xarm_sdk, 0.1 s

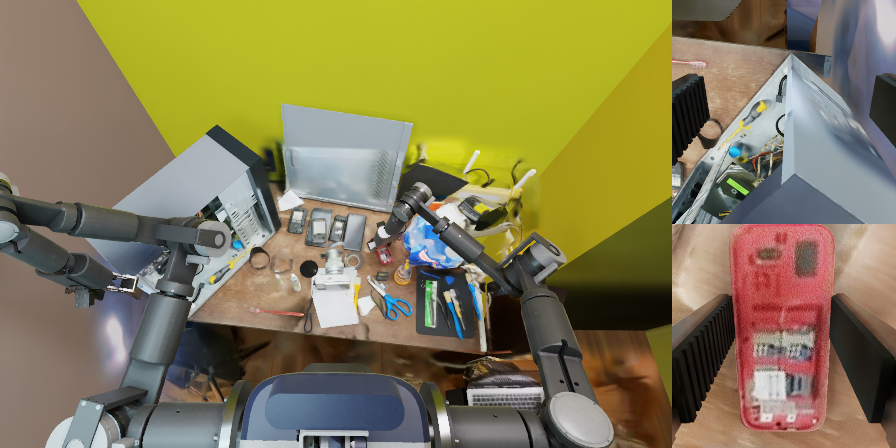R 555 -147 13, 13 6 -99, 38 -92 -1, 47. L 262 477 406, -1 -2 -100, -2 100 -2, 75. Camera 38 -2 1213, 45 1 -89, 1 -100 0
right.set_servo_cartesian([555.0, -147.2, 13.5, -179.5, -8.4, 22.3])
right.set_gripper_position(535)
left.set_servo_cartesian([261.5, 476.9, 405.8, -178.6, -0.4, -178.9])
left.set_gripper_position(850)

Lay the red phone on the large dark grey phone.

right.set_servo_cartesian([555.1, -146.3, 27.3, -179.6, -8.4, 22.3])
right.set_gripper_position(462)
left.set_servo_cartesian([261.6, 477.0, 406.0, -178.6, -0.5, -179.0])
